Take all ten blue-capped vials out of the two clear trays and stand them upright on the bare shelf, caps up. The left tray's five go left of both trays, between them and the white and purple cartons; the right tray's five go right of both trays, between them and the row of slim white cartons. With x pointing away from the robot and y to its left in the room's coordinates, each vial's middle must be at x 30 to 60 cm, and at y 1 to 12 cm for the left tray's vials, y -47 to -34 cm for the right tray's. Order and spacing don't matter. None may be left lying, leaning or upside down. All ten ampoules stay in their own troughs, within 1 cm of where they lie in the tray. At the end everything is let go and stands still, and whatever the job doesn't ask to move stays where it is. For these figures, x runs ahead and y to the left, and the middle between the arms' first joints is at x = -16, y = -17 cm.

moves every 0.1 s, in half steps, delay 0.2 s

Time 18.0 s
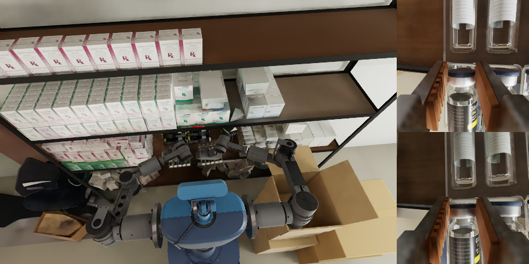C556 R501809407470590532595529509019 L450809405471594519596527509019

R500472504514500496500 L498472504514500496500
R500482504508500498500 L498484504508500498500
R499494503 L498496501
hold
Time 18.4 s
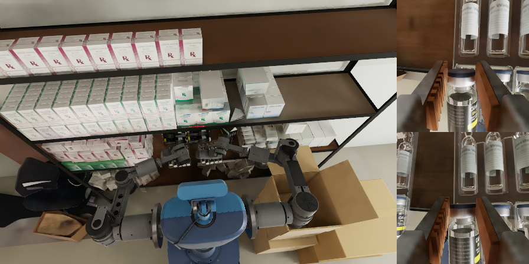C556 R501804409470587539596527511019 L450804405472592527596526511019

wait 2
R511494503508502498500 L496494505507502500500
R524490505514504496500 L493490508513504499500
R526490505514504496500 L492490509516504500500
R526490505514504496500 L489490509516504500500
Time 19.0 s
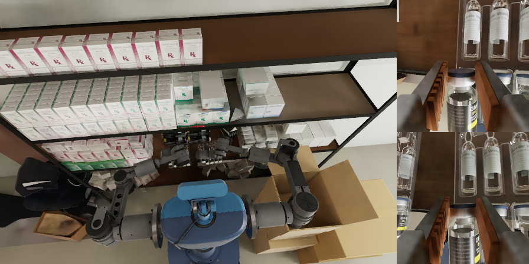C556 R501802408471586542596527512019 L449803406472591530596526511019

R516492504510504497500 L493494504510504501500
R516494504510504497500 L491494505510504501500
R524492505514504496500 L492494507515504498500
R526492505516504495500 L491494508516504500500
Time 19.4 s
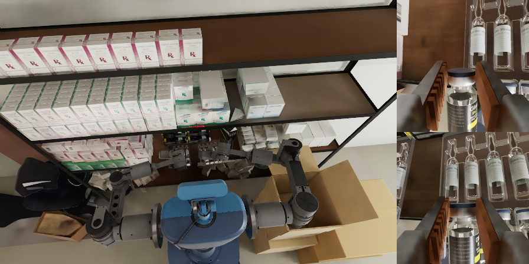C556 R507800410475582552597523511019 L448801408473587541596524511019

R526490505516504495500 L490494506516504500500
R516494504510502497500 L493496504511502498500
R516496504511504498500 L492498502509502499500
R524494505515506498500 L492498502513502499500
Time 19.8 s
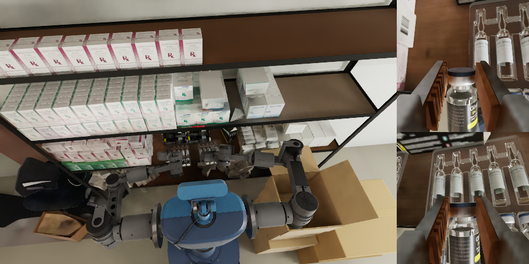C556 R512798411479576561598519510019 L446799409475582551597523511019

R528494504516504495500 L489498502516504500500
R528496504518504494500 L489498502518504499500
R518498503510504497500 L494500501511502498500
R517498502511504498500 L493502500509502499500
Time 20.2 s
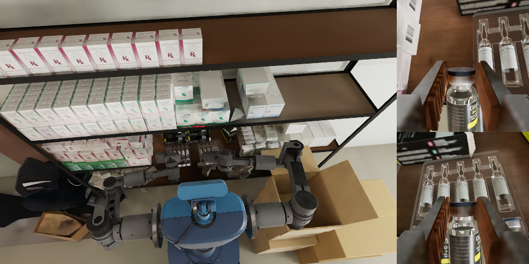C556 R517797412483569570598515508019 L444799410477576561597521511019

R524496505515504498500 L493500500515502498500
R528498504516504495500 L492500498517502497500
R529496506516504495500 L490502499515504498500
R517498502511502498500 L493502500510502501500
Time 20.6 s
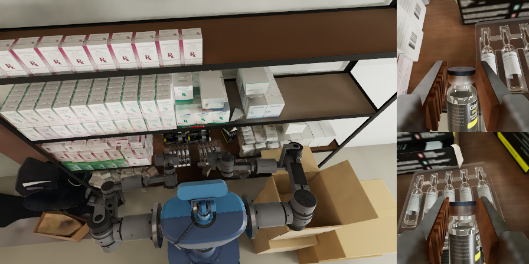C556 R522796413487562577599512507019 L443799410479570569598518512019

R518500503511504498500 L495500499511502498500
R525500504514504496500 L492500498515504498500
R527500503514504496500 L489502497516502500500
R528498504514504496500 L492502498515502498500
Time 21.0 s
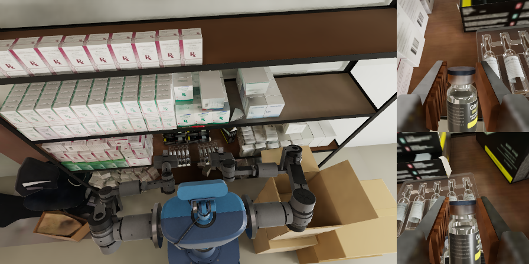C556 R527795414490554584599510505019 L441799410481563576598516511019

R518500503511502498500 L495502499511502498500
R517502502511502498500 L494502497511502498500
R524502502512504497500 L492500498515504498500
R529502502514504496500 L489502497515504498500
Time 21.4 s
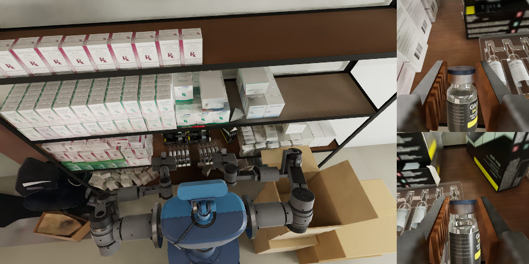C556 R531795415493546589600507504019 L440799409483555582598514511019

R529502502514504496500 L489502497515502498500
R519502501508504498500 L494502497509502499500
R518504499509502499500 L494502497509502499500
R523504500515502498500 L492502498515502498500
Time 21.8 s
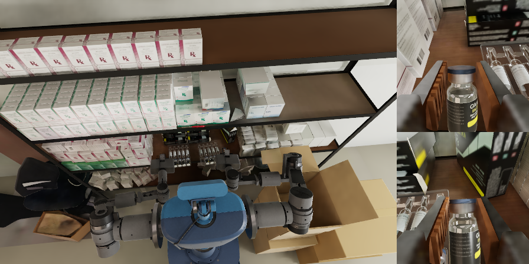C556 R537795415497537593600505502019 L438799409486546588599511510019

R528504500514504496500 L491502496518504499500
R528504500514504496500 L491502496516504500500
R519504501510502497500 L494502497509502499500
R518504499511502498500 L494502497511502498500
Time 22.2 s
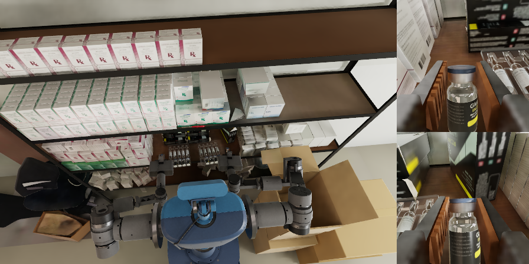C556 R541796415499529596600504500019 L437799408488537592599509509019

R525504499515504498500 L494502497515504498500
R528508500517504497500 L491502496516504500500
R528506500517504497500 L490502494516504500500
R515504498510502497500 L494502497510502501500
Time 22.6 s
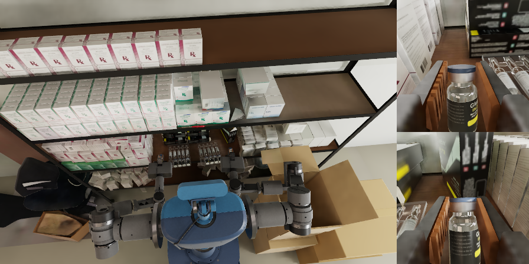C556 R547796416503517598600502497019 L435799407491526596600507507019

R515506498514502496500 L494502497512504500500
R522508499522504499500 L491502496520506498500
R521512497524504498500 L488504495522506499500
R516512495530506496500 L487504494527508498500
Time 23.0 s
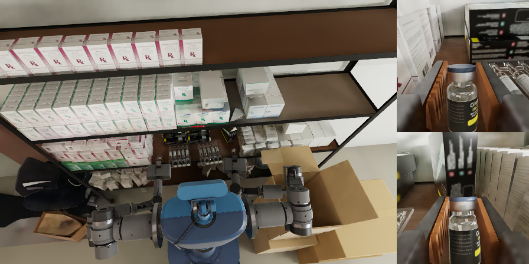C556 R552798416506505600600501494019 L434799407494515599600505505019

R513514495535506496500 L484506493531510498500
R507518496535506496500 L487510494532512500500
R503518498534506499500 L491510496531512501500
R498510497521502500500 L496508498519506501500
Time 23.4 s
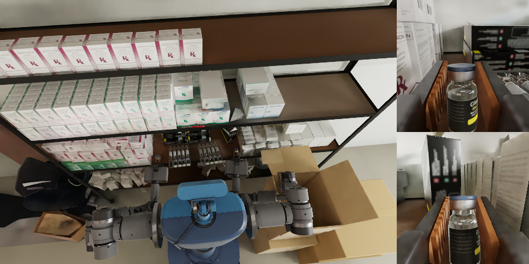C556 R557801416510481598599500490019 L430801406501494600600501499019

R496510498509500499500 L500510500510504501500
R498512501509500499500 L499514503509504499500
R497512499509500499500 L499514503509504499500
R497510499509500499500 L501512502507504500500
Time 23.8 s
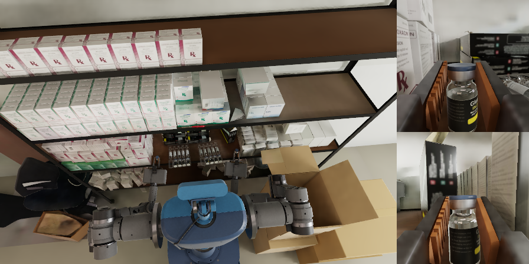C556 R557804415512467594599502488019 L429803406506480598600502495019

R497508499507500500500 L498510501504502500500
R498508501 L499510503
R498510501 L501510502
R498508501 L501508502
